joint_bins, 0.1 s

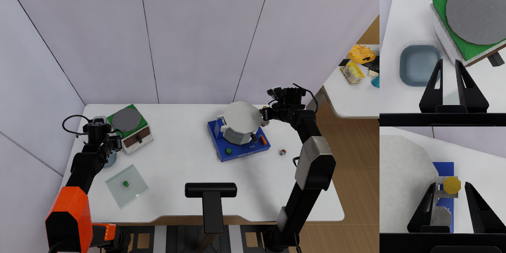R joints -2 111 -105 37 12 -12, 482 -304 182, 67 19 -72, 27 -96 0, 41. L joints -2 79 -66 26 8 -6, 336 343 187, 70 12 -71, 15 -99 -2, 17. Camera -81 49 943, 53 -2 -85, -1 -100 2

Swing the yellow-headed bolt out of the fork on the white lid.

128 128 128 129 128 128 95 136 138 114 133 114 141 30
